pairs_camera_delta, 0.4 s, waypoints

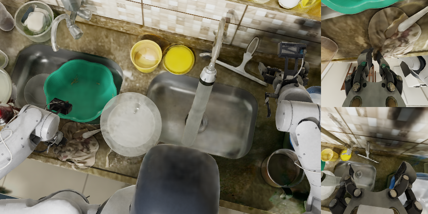R 354 -123 1171, 5 -61 79, 100 7 -1, 121. L -352 118 1372, -2 31 95, 93 35 -10, 9. Camera 1407, 0 -25 -97

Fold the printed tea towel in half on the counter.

L: position x=+2 y=-2 z=-6 rotation rx=-0.4 ry=-0.9 rz=-1.2 grip=-9
